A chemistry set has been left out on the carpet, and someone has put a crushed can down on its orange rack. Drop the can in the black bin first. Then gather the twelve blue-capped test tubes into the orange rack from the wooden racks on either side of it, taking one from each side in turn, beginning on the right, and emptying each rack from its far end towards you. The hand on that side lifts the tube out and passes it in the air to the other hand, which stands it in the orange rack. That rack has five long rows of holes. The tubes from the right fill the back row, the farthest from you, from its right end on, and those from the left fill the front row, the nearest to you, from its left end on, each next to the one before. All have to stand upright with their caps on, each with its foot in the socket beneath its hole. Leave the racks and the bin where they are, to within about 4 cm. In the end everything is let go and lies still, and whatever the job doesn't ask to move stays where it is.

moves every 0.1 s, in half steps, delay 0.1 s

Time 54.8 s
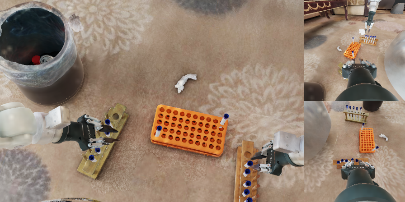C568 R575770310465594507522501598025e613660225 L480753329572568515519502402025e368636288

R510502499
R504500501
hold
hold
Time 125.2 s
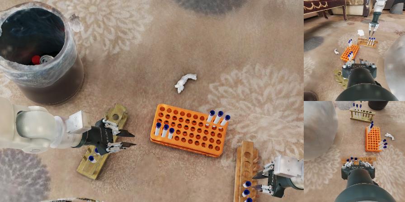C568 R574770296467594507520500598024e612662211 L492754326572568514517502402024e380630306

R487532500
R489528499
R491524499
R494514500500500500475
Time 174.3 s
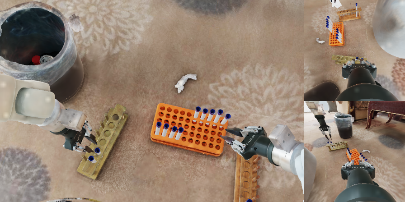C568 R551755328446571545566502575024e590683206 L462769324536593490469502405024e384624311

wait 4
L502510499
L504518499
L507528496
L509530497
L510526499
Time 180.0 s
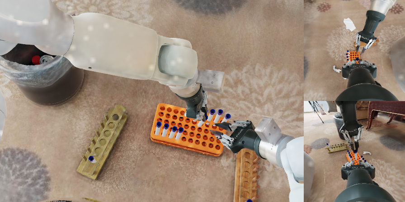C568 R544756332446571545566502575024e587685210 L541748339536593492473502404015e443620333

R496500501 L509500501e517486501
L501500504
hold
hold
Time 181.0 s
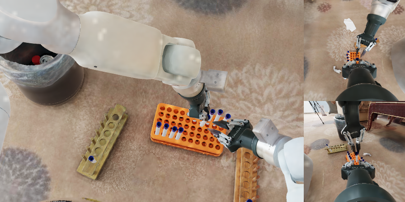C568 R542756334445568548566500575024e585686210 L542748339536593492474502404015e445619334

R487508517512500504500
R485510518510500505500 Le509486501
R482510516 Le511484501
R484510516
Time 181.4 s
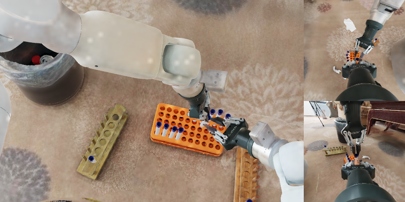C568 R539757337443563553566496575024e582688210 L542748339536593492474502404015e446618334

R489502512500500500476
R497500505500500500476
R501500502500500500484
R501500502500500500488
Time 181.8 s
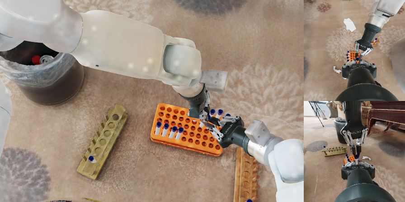C568 R537758339443563553566496575012e581688212 L542748339536593492474502404015e447617334

R501500502500500500488 L500498500499500498514
R501500502500500500488 L500498500500500500511
L500498500500500500509e508488499
Le508488499
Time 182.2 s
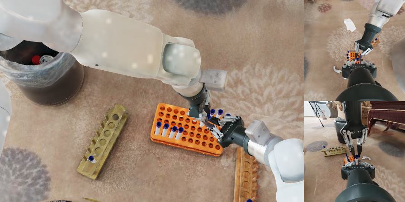C568 R538758339443563553566496575012e581688212 L542747340536593492474502403024e446617334

R497504499 L487488498
R493508498497500499490 L473476496
R489516497 L451482491499490492500
R485520499496500499490 L437498481499484484500
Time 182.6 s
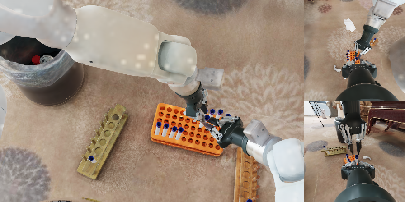C568 R537759339443563553566496575012e581688212 L540745339536593492474502404024e445614334

R487520498 L437508468497484484500
R482524497493500498490 L445514461496484482500
R479534494492500496490 L444518460497482480500
R477530495493500498490 L439524463496482482500
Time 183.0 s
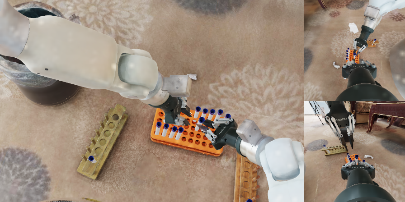C568 R533764338444566550565498576012e579689214 L528745337550587499487506401024e424616332

R479532494493500498490 L442522460494482483500
R478534497493500498490 L442520467496480480500
R477532495493500498490 L442522467496482482500
R484524497 L449520468497484484500
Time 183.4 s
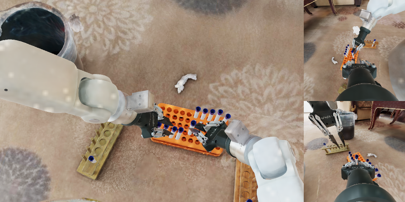C568 R529769337445569547565501576012e576691216 L518748332560580504500506400024e409622327

R491516499497502499490 L460514475497486486500
R493512498497500499490 L461516477497488491500
R493512498 L471512482497490492500
R495510497497500499490 L477510487497492492500
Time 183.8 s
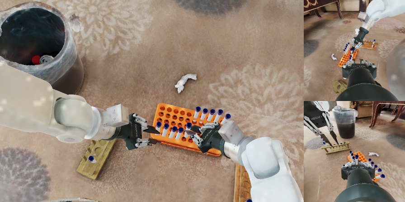C568 R527773336445571545565502576012e574691218 L509751327568573510510504401024e398626321

R496506499 L482508489498494494500e477514482
R496504501 L483508493499494496500e480512484
R498504501 L488504496499494496500
R497504499497500499490 L488502496499496496500
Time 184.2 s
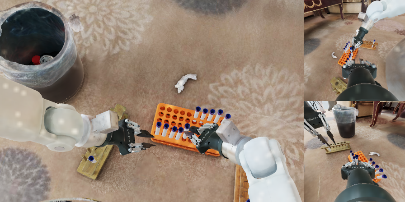C568 R526775336446571544565503576012e574692218 L505753325570571512514503401024e394628318

R497504499 L487504494498496494500
R496502501 L485506494499494496500
L488508496
Re509496503 L496502499
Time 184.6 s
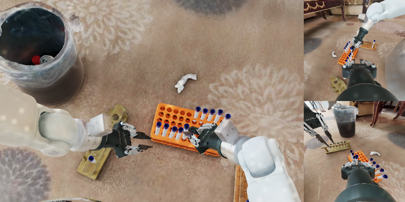C568 R525775336446572544565503576012e574692219 L503754325571569514517502401024e392629316

Re509496501
R504502499
hold
hold
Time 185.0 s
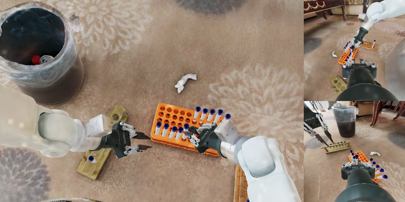C568 R525775336446572544565503576012e574691219 L503754324571569514517502402024e392629316

hold
hold
hold
hold
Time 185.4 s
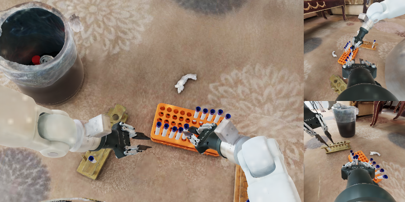C568 R525775336446572544565503576012e574691219 L503754324571569514518502402024e392629316

hold
R502504499502500506490
R506508500502500512490
R512514498502500512490
R511512501502500512490
R504514501501500508490
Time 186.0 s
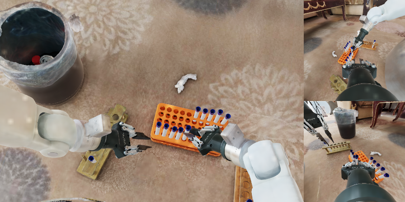C568 R526777336442568545565506576012e574691219 L503754324571569514518502402024e392629316

R501518504
R495522504501500497490
R493524504500500494490
R492526501497500492490
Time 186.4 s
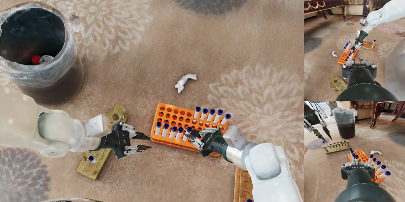C568 R526781336440567545565507576012e573691221 L503754324571569514518502402024e392629316

R492524503497500492490
R494514502e506496511
R497512503499500498490e509496509
R501514502501500496490
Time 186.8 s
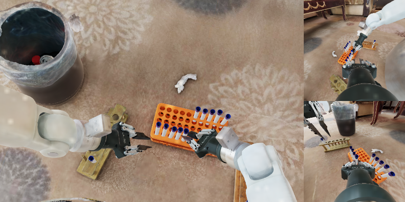C568 R525785336443569544565506575012e573692223 L503754324571569514518502402024e392629316

R500516500
R496510499
R498512501
R497512503
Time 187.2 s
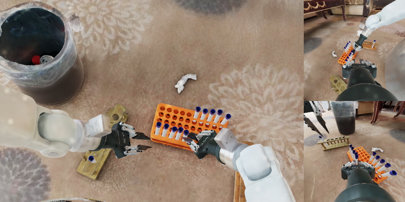C568 R526788336444570544566504575012e573691223 L503754324571569514518502402024e392629316

R499510503
R499504503e507496508
Re509496508
hold
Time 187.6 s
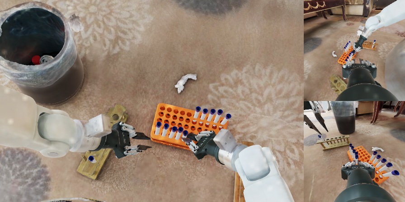C568 R525790336444570544566505575012e573691225 L503754324571569514518502402024e392629316

hold
hold
R501500502499500498514
R501500502499500498514
R500498500500498500512
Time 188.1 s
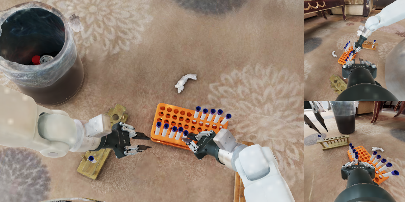C568 R526790336445571544566504575017e573691225 L503754324571569514518502402024e392629316

R498496501
R510486492
R520476483
R538450468498494494500
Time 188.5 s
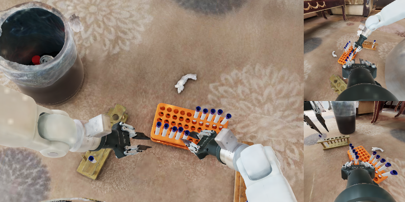C568 R527789335444571544565504576024e576690224 L503754324571569514518502402024e392629316

R549428458497488491500
R560416453497480484500
R562418446494476483500
R552438447495478485500
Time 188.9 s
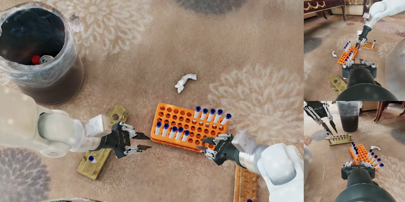C568 R539776325447577535558503581024e587685216 L503754324571569514518502402024e392629316

R546458453497480486500
R539472447496482487500
R527482468497490491500
R526488464497490492500
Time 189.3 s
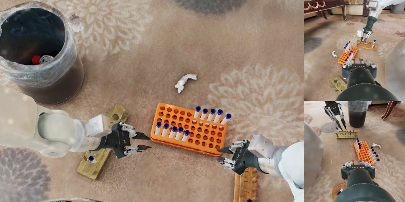C568 R549768315451583527548500588024e598677211 L503754324571569514518502402024e392629316

R531494447495484491500
R547496438496484487500
R525496460497490492500
R524496458496488493500
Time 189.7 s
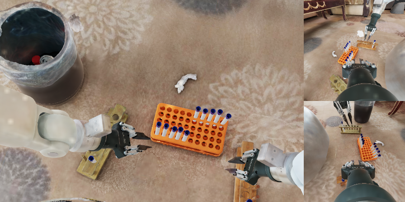C568 R556767307455587521541499591024e603672208 L503754324571569514518502402024e392629316

R531498447495484491500
R546500441496484487500
R526500458497490492500
R519504462496490495500
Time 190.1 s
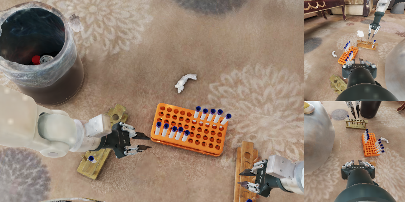C568 R564767298459590515533499595024e608667205 L503754324571569514518502402024e392629316

R523506461496490493500
R527508460497490492500
R518506466498490494500
R514506472496492495500
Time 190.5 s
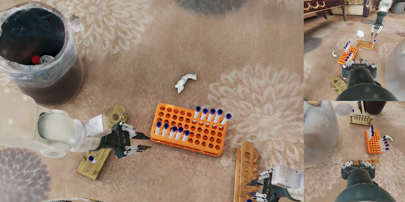C568 R569768290463592510526500597024e610663202 L503754324571569514518502402024e392629316

R510502480497494497500
R508502485
R508502487499496498500
R508504485
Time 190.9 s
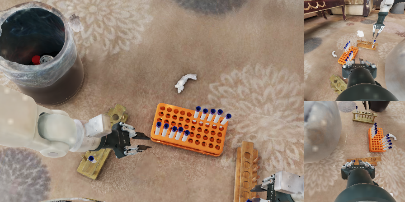C568 R572769287465593507523501597024e611661201 L503754324571569514518502402024e392629316

R506504485499496498500
R506504485499496496500
R503502489
R500500494
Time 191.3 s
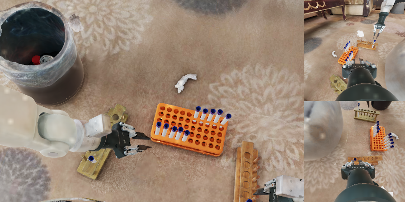C568 R574769285467594506521501598024e612660200 L503754324571569514518502402024e392629316

R501500496
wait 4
R494510496
R492520494
R488530496
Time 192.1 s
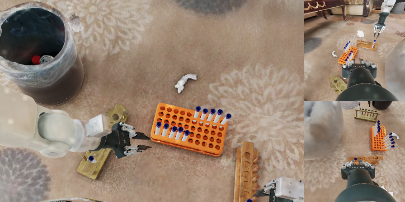C568 R574770284467594506520501598024e612660200 L503754324571569514518502402024e392629316

R489532499
R492530501
R494526500
R496514501500500500475
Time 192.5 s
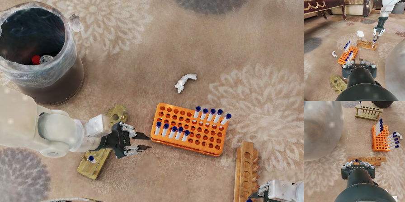C568 R571776284467594506520501598024e610663200 L503754324571569514518502402024e392629316

R499506503500500500475
R501502502500500500484
R501502502500500500486
R501486502500500500486
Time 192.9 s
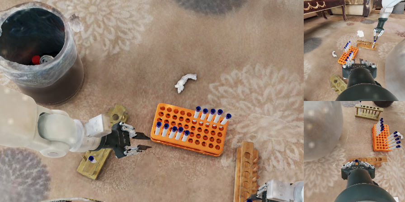C568 R571777284467594506520501598014e610664201 L503754324571569514518502402024e392629316

R501468502500500500486
R501442504
R499428504
R499434503
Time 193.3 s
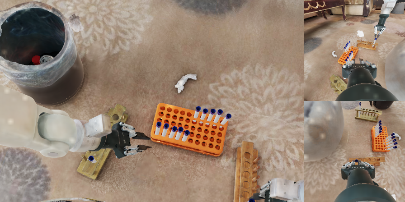C568 R571770283467594506520501598014e612661200 L503754324571569514518502402024e392629316

R497434503
R496430501
R495430504
R471444508502502499490
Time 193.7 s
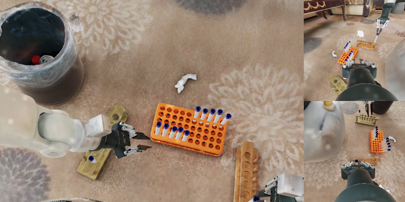C568 R571757283467594506520501598014e615655198 L503754324571569514518502402024e392629316

R446454510500504500490
R432460510501504502490
R436476528e480540522
R439490544502502499490e472554537
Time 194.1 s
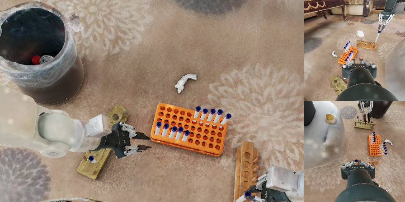C568 R563749285467594507524502597014e615655198 L503754324571569514518502402024e392629316

R438494554501504502490
R463496535
R473500539 L501500504
R471502552499504498490 L504500507
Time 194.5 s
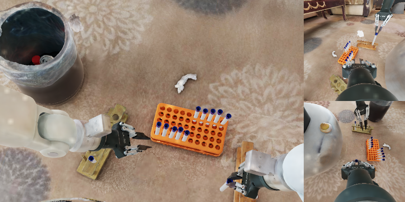C568 R552747292466594507525501597014e610664206 L503754324571569514518502402024e392629316

R458500565 L505500509
R475500544 L503498509
R475500544500504500490 L506498517
R470502554 L511500526
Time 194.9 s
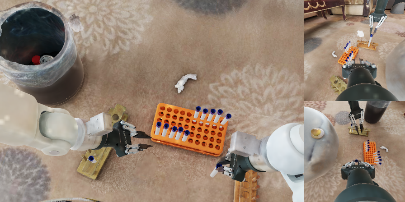C568 R546747302467594508526501597014e606669216 L503754325571569514518502402024e392629317

R458500565501504502490 L515498531
R475500544 L508500523
R474500542 L510500528
R469502553499502498490 L515500537
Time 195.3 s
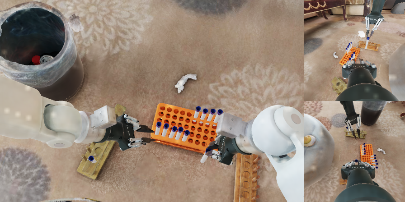C568 R539748313467594509529501596014e600674227 L505754330571569514518502402024e394629318

R460500564500504500490 L520498546
R474500542 L513498534e504508501
R477500544 L513500532e504510501
R470502554499504498490 L514502535
